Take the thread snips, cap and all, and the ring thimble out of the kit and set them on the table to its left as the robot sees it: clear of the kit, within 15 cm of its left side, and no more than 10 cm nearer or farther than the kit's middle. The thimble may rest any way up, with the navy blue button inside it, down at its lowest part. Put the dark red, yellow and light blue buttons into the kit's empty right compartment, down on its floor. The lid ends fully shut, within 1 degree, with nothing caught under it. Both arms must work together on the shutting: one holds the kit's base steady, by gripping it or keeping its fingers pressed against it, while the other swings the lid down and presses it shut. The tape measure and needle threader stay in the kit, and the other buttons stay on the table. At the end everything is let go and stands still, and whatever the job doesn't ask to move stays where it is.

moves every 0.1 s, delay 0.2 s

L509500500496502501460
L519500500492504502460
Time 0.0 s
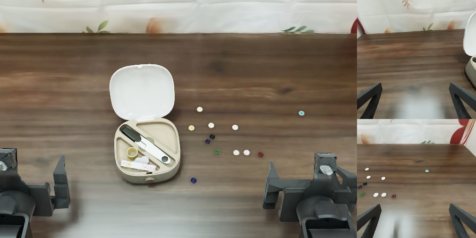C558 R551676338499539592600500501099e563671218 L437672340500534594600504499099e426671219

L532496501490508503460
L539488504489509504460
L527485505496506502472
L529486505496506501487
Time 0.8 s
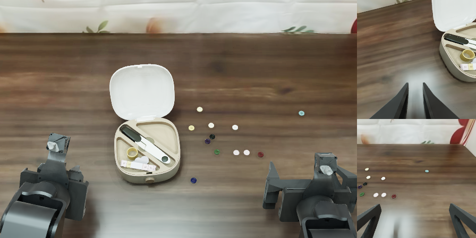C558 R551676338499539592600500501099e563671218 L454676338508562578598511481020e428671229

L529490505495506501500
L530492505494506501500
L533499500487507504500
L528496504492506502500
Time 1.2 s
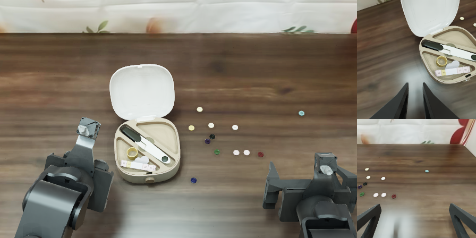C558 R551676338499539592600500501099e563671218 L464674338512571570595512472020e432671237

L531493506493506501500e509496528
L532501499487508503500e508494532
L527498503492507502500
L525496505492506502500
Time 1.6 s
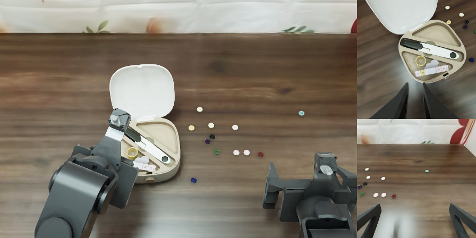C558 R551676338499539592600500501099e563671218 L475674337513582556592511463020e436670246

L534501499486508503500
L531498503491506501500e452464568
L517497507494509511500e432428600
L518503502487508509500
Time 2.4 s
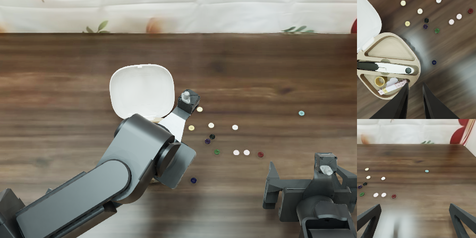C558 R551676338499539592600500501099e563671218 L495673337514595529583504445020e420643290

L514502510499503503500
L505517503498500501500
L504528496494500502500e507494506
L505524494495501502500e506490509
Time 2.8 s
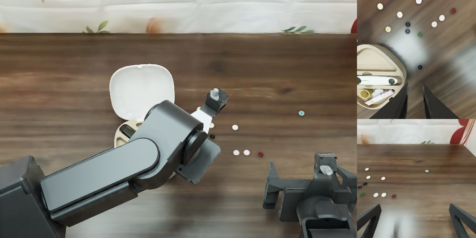C558 R551676338499539592600500501099e563671218 L503674338512597520579502439020e426634299

L502512500499502504500
L502502507
L503503504
L504506501e503487509
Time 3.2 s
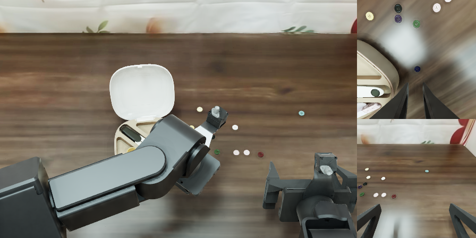C558 R551676338499539592600500501099e563671218 L503684335510598514579501438020e427633300

L503507500e502485510
L497505504
L498504506
L499504503
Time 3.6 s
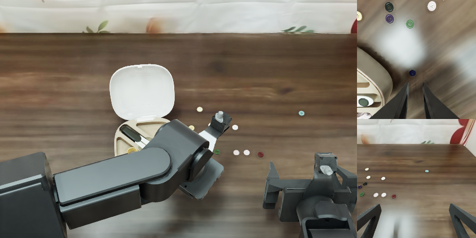C558 R551676338499539592600500501099e563671218 L505686335511598513578500437020e428630302

L499503501e501492505
Le501492505
L499498502
L499496505
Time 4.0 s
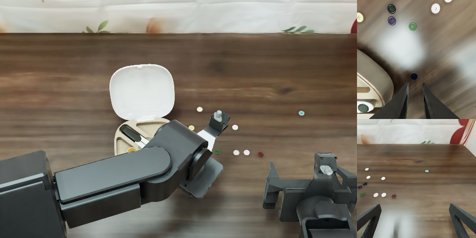C558 R551676338499539592600500501099e563671218 L505688335511598513578499438020e428629302

L500496505
L500497504
L500498502
hold
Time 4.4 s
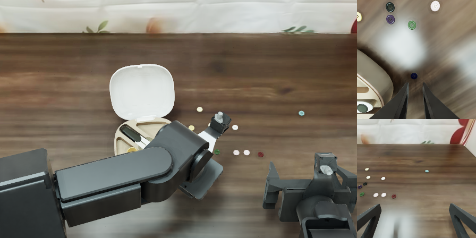C558 R551676338499539592600500501099e563671218 L505688335511598514578501438020e428628303

hold
hold
L502502504
L504503507
L503505506
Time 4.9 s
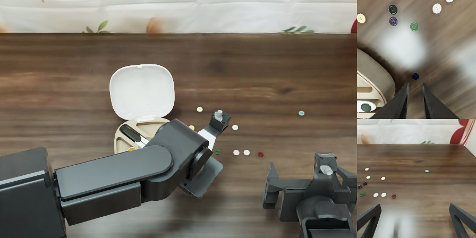C558 R551676338499539592600500501099e563671218 L504688336510598514578501438020e428628303

L505505501
L505505498e504494504
L503507497e503494504
L500505499
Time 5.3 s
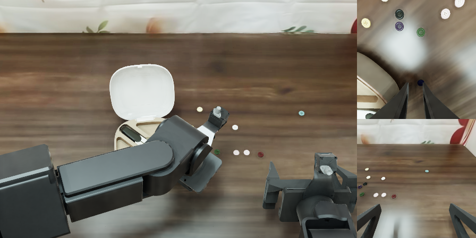C558 R551676338499539592600500501099e563671218 L505689338510598514579501439020e429627304

L501504499
L501505497
L501506496
L501507494
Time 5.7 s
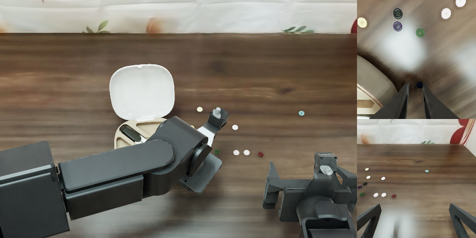C558 R551676338499539592600500501099e563671218 L505690339510598514579500439020e430626305

L501508493e501498501
L501507494499501500487e501497502
L500507493499502501487
L499506494499501501494
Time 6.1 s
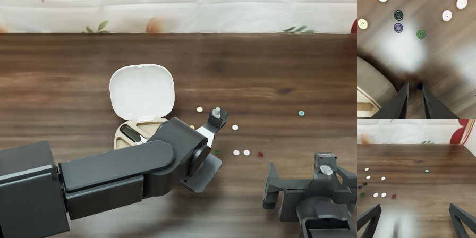C558 R551676338499539592600500501099e563671218 L505691339511598515579501439017e430626305

L499506493
L500506493
L500506493
L500505494
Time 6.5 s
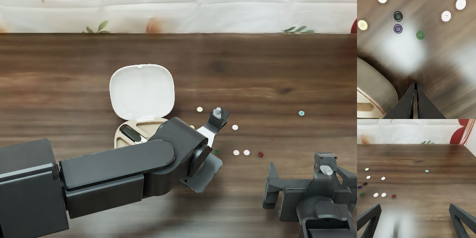C558 R551676338499539592600500501099e563671218 L505691339511598516579501439004e430625306

L500505495
L500505495
L499505495
L499496495
L500487495
L501469496
L501452500
L487453506503507497500
L475466505503512497500
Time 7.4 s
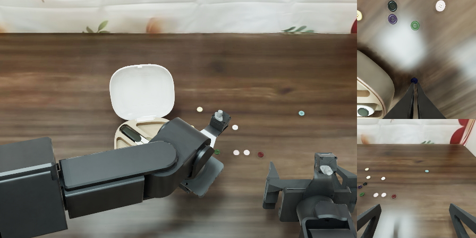C558 R551676338499539592600500501099e563671218 L504686336508599512579501439004e429623306

L464479503502510498500e458473499
L463485503502510498500e460473497
L465486505504514499500
L465492502502513499500
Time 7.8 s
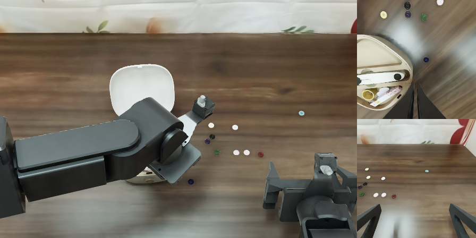C558 R551676338499539592600500501099e563671218 L495677337513599511570499429004e417614307

L462496501501511499500
L463494502501512499500
L464493503502511499500
L463494505502511499500
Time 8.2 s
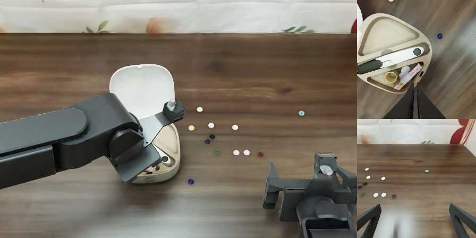C558 R551676338499539592600500501099e563671218 L481676336516598509554499416004e403607303

L462495505502512500500
L461496507502510500500
L469505509502506500500
L478513509502502501500
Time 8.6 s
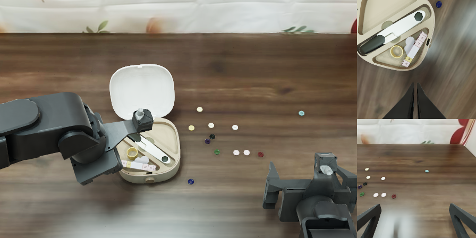C558 R551676338499539592600500501099e563671218 L468675335520598506536498407004e393602299

L486517506501501501500
L490515503501502500500
L493513501
L495512499
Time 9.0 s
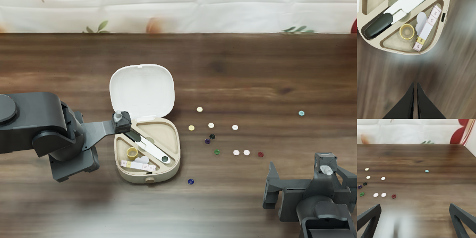C558 R551676338499539592600500501099e563671218 L461679337521598507531500405004e390601296

L497511500e500511497
L498511500e501511497
L500510500
L500507503
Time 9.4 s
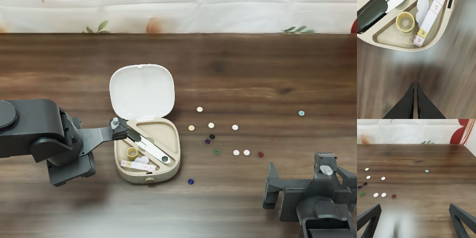C558 R551676338499539592600500501099e563671218 L459683337520598506530500405004e390602296

L501507503
L502507501
L503504500
L503501500
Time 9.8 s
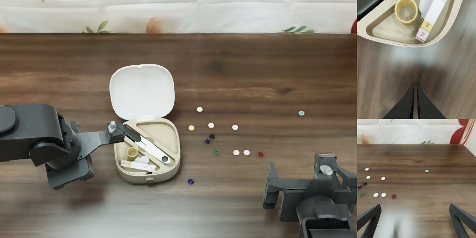C558 R551676338499539592600500501099e563671218 L458686337519598507531500405004e390604295

L503501501
L503501500
L503501500
L503500500
L502499501
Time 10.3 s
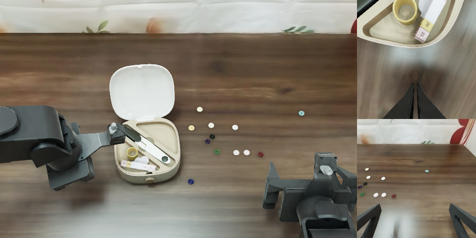C558 R551676338499539592600500501099e563671218 L458687337519598507531500405004e390605295

hold
hold
hold
hold
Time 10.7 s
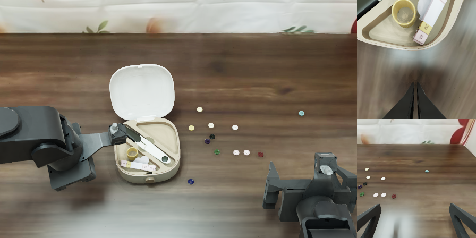C558 R551676338499539592600500501099e563671218 L458687337520598507531500405004e391605295

L500498500
L500495500
L503486500
L505478500
L522467499501498499500
L536456502502495499500
L547464501503492497518
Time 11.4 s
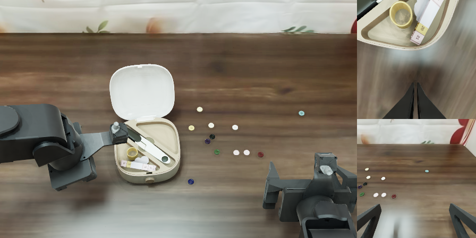C558 R551676338499539592600500501099e563671218 L459684336518598505533499406004e391605296

L551477498503489496518
L536490493501492498511
L533496491499491498500
L535500492499485498500
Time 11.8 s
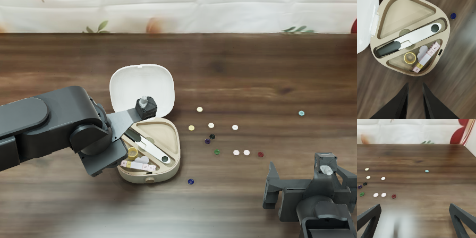C558 R551676338499539592600500501099e563671218 L473674339517598512549503413021e397605300

L531498492500492497500
L535497490500493498500
L532497495501485499500
L527498495500491498500
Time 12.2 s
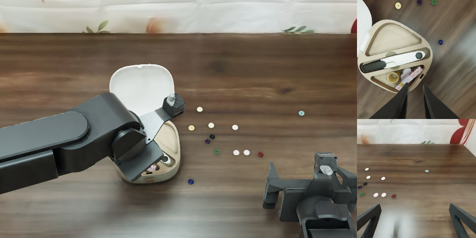C558 R551676338499539592600500501099e563671218 L484674338516598515564501423021e406611303

L535499490499493498500
L532499496500485499500
L526499496501490499500
L522511494500497498500e521503505
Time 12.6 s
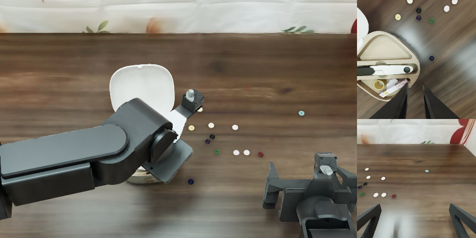C558 R551676338499539592600500501099e563671218 L494673338513597519578502437021e416615306

L506520500500496500500e511503502
L498525500498495503500
L502518502500496502500
L505512498
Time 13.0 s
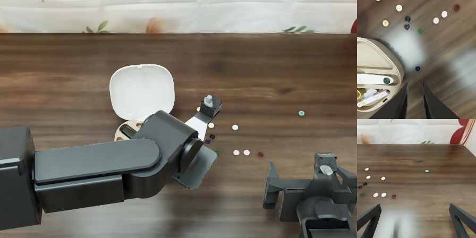C558 R551676338499539592600500501099e563671218 L502677336514597521583500444021e424618308

L501510499
L497511500
L497512500
L498511498
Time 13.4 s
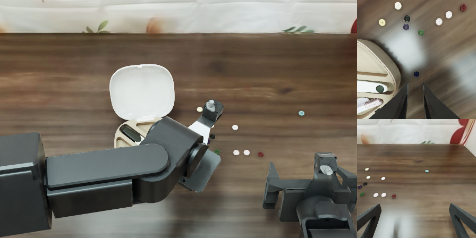C558 R551676338499539592600500501099e563671218 L504681337514597522584500446021e426620307

L498510499
L499510499
L499510499
L499507498
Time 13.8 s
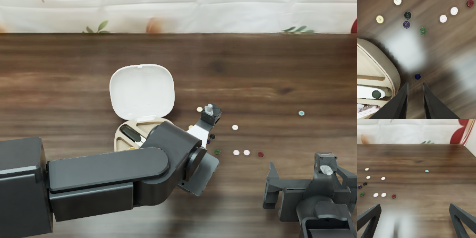C558 R551676338499539592600500501099e563671218 L503684337513597521584500446021e427622306

L499503499
L499502499
L499501499
hold
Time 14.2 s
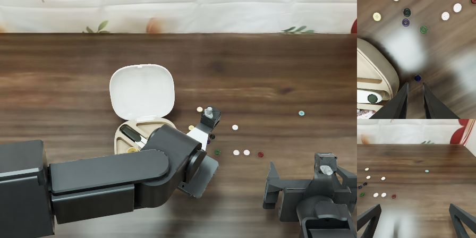C558 R551676338499539592600500501099e563671218 L503686336513597521584500446021e427623306

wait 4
L502502502
L504504503
L506505504
L504504502
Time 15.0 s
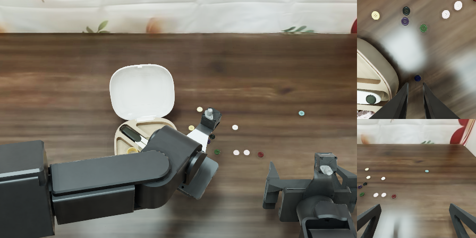C558 R551676338499539592600500501099e563671218 L504687337513597521584501446021e427623306

L501505500
L499507499
L499509498
L499509498
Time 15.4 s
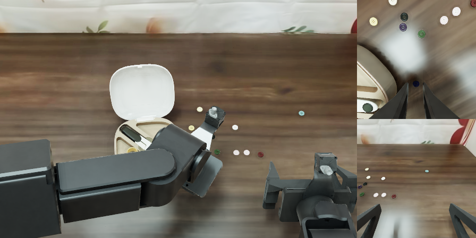C558 R551676338499539592600500501099e563671218 L505688338513597522584501446021e429623306

L500506498
L500503499
L501502498
L500502499
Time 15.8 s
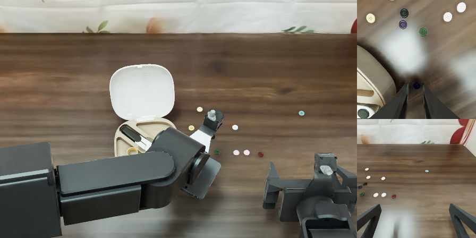C558 R551676338499539592600500501099e563671218 L505689338513597522584501446021e429624306

L500502499
L500502499
L501502499
hold
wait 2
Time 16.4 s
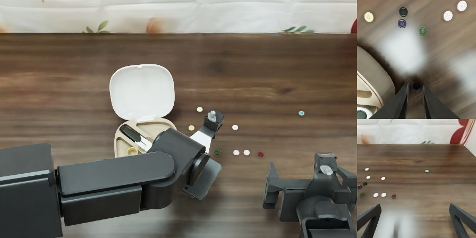C558 R551676338499539592600500501099e563671218 L505690337512597521584501446021e429624306

hold
L499501500
L499503499
L498505499
L498505498
L497504499
L497506498
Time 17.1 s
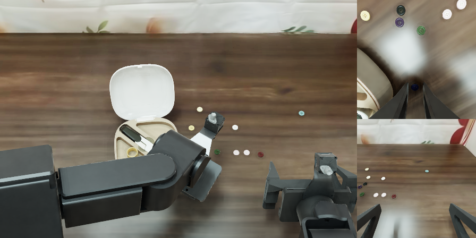C558 R551676338499539592600500501099e563671218 L505691337513597521584501446021e429625305

L497506498500499500486
L497506498500499500486
L497506496499500500493
L498506495
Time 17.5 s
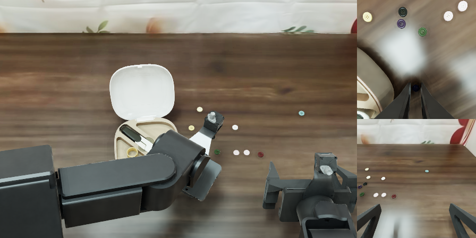C558 R551676338499539592600500501099e563671218 L505691338513597522584501446012e429625305

L498506495
L498506495
L499506495
L499505495
L499505495
L498506495
L498505495
L499505495
L499505495
L499505495
L499505495
L499506495
L498505495
L498506495
L499505495
L499491495
L497478495
L490458498500506500500
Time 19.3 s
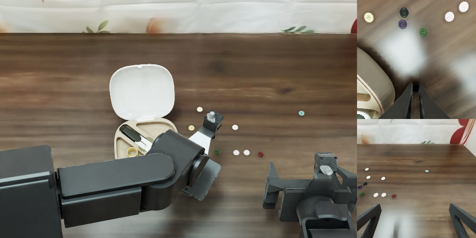C558 R551676338499539592600500501099e563671218 L505691338513597522585501447009e429624306

L480443505502511499500
L466451513504512499500
L461470511503514499500
L468486503501512500500
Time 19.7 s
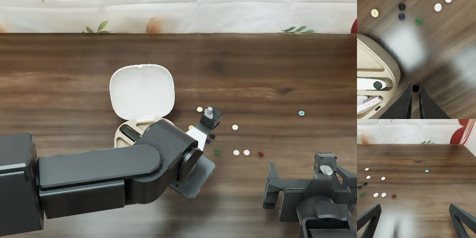C558 R551676338499539592600500501099e563671218 L500680335514597518579500438009e422619307

L467489504501511501500
L467488505502514500500
L468488508502511500500
L463490508501510501500
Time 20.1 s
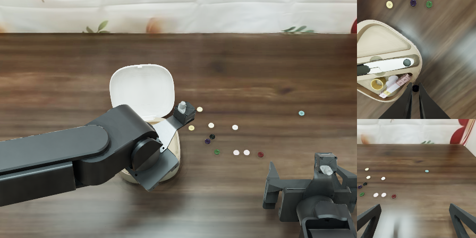C558 R551676338499539592600500501099e563671218 L488677335517598514565499424009e408612304

L465491507502513501500
L467491509502510501500
L459493513502508502500
L460493512502511501500
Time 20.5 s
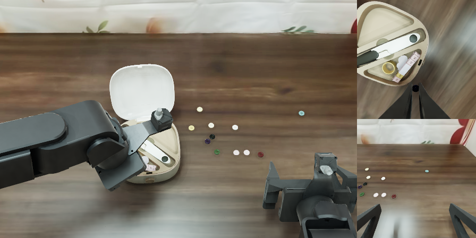C558 R551676338499539592600500501099e563671218 L477676334520598509548498413009e398606300

L463493512502509502500
L471502513503504502500e488495492
L482509511503503501500e495503495
L488513506501502500500
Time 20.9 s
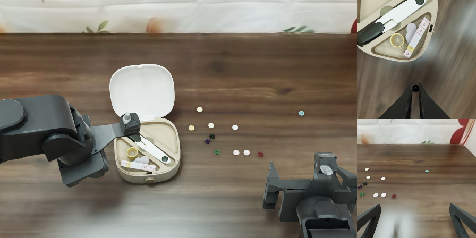C558 R551676338499539592600500501099e563671218 L464677335520598506534498406009e391601297

L488514504
L490507505
L493506504
L495507503
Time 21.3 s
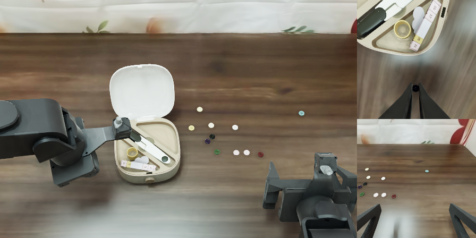C558 R551676338499539592600500501099e563671218 L461681337521598506531500405009e390603296

L496508502
L497507502
L497506502
L498506502
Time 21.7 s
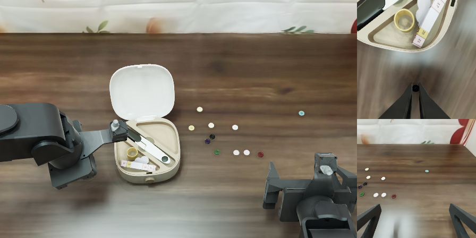C558 R551676338499539592600500501099e563671218 L459685337520598507532500405009e390604295

L500505501
L501502502
L501499502
L501498503
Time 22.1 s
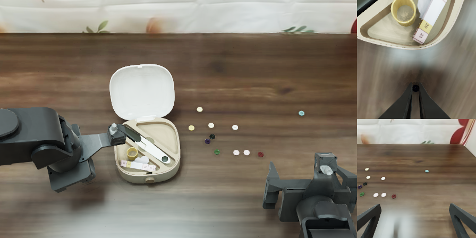C558 R551676338499539592600500501099e563671218 L458687337520598507532500405009e390605295

L500498503
L500498503
L500497503
L500497502
L501498502
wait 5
